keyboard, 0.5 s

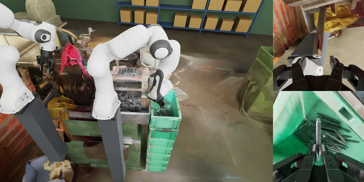R 220 971 920, 26 96 -6, -61 21 77, 9. L -668 637 969, -29 91 -29, 94 21 -27, 50. Camera 1117, 0 65 76, 100 -1 0

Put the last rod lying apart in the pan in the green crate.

R> r1 z15
